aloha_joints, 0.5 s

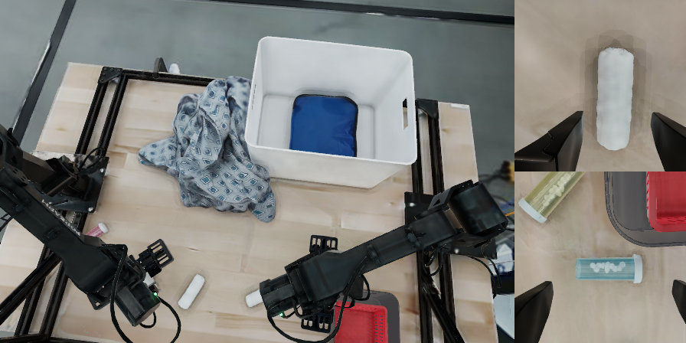R joints 30 116 86 -70 -6 -149, -174 -172 79, 0 -21 -98, -100 5 -1, 78. L joints -39 102 61 -49 1 8, -195 236 45, 2 2 -100, -65 76 0, 44. Camera -230 -25 873, 36 3 -93, 11 -99 2
[-0.681, 1.786, 1.065, -0.864, 0.009, 0.143, 0.55, 0.531, 2.023, 1.495, -1.228, -0.105, -2.602, 0.98]

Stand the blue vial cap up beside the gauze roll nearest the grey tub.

[-0.681, 1.786, 1.065, -0.864, 0.009, 0.143, 0.56, 0.532, 2.051, 1.404, -1.104, -0.107, -2.595, 0.99]
